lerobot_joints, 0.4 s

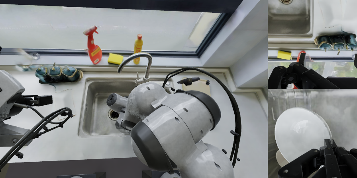R joints 33 35 -4 -130 -37 145 63, 408 -92 -75, -1 -45 -90, 0 90 -45, 4. L joints 4 -62 7 -159 2 126 7, 351 306 397, 48 -1 -88, 1 100 0, 89. Camera 151 1 867, 45 -8 -89, -4 -100 7
{"right_j1.pos": 33.2, "right_j2.pos": 35.0, "right_j3.pos": -4.0, "right_j4.pos": -130.2, "right_j5.pos": -37.3, "right_j6.pos": 145.1, "right_j7.pos": 62.9, "right_grip.pos": 5, "left_j1.pos": 3.7, "left_j2.pos": -62.1, "left_j3.pos": 7.2, "left_j4.pos": -159.4, "left_j5.pos": 2.4, "left_j6.pos": 125.8, "left_j7.pos": 7.0, "left_grip.pos": 100}

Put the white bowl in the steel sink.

{"right_j1.pos": 34.8, "right_j2.pos": 49.5, "right_j3.pos": -5.9, "right_j4.pos": -121.4, "right_j5.pos": -39.0, "right_j6.pos": 150.8, "right_j7.pos": 66.7, "right_grip.pos": 0, "left_j1.pos": 3.7, "left_j2.pos": -62.1, "left_j3.pos": 7.2, "left_j4.pos": -159.4, "left_j5.pos": 2.4, "left_j6.pos": 125.8, "left_j7.pos": 7.0, "left_grip.pos": 100}
